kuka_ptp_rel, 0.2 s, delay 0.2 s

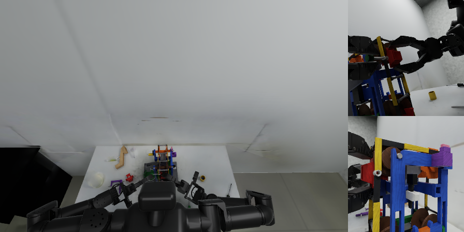R joints -23 -86 79 -155 -128 -22 20, 269 -13 238, 48 88 0, 1 0 -100, 60. L joints -92 96 -141 -146 -64 10 32, 268 65 233, 47 -87 15, 34 1 -94, 15. Camera -91 -56 1232, 67 -3 -74, -2 -100 2

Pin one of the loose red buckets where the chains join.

R: GRIP(19.8)
L: PTP_REL {A1 0.15, A2 -1.29, A3 -0.54, A4 -0.35, A5 -0.11, A6 1.60, A7 -0.49}
L: GRIP(0.0)
